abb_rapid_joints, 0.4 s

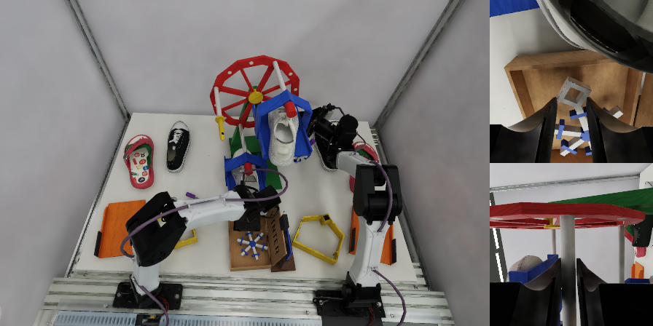R joints 2 127 86 52 -50 106, 550 -129 250, 59 80 11, -4 17 -98, 14. L joints -57 109 75 -47 -17 -56, 219 16 42, 33 2 -94, 2 -100 -1, 30. Camera -127 33 931, 57 0 -82, 3 -100 3
T_ROB_R: MoveAbsJ [1.9,127.3,85.7,51.9,-50.4,105.9], vmax, fine, tool0;
T_ROB_R: g_MoveTo 14.0;
T_ROB_L: MoveAbsJ [-56.8,108.6,74.8,-47.4,-17.1,-55.8], vmax, fine, tool0;
T_ROB_L: g_MoveTo 30.1;

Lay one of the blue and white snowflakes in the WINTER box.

T_ROB_R: g_MoveTo 0.0;
T_ROB_L: MoveAbsJ [-56.6,109.3,72.5,-44.6,-17.3,-55.6], vmax, fine, tool0;
T_ROB_L: g_MoveTo 0.0;
